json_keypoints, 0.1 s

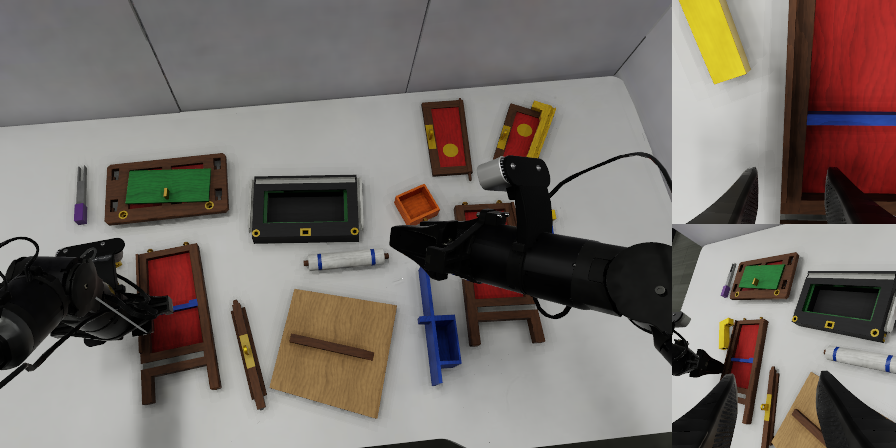R 332 -97 270, 48 67 -56, 27 -72 -64, 42. L 311 270 56, 0 0 -100, 13 -99 0, 34. Camera 156 6 760, 37 -4 -93, -9 -100 1
{"right": {"points": [274.7, -177.4, 337.5, 323.4, -74.1, 289.5, 340.2, -118.9, 250.1]}, "left": {"points": [310.8, 269.4, 176.2, 314.2, 242.9, 56.1, 307.4, 296.8, 56.3]}}

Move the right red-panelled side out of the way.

{"right": {"points": [274.7, -177.7, 337.5, 323.6, -74.7, 289.2, 340.1, -118.7, 250.4]}, "left": {"points": [310.2, 269.6, 159.9, 311.9, 243.9, 39.6, 305.1, 297.6, 40.2]}}
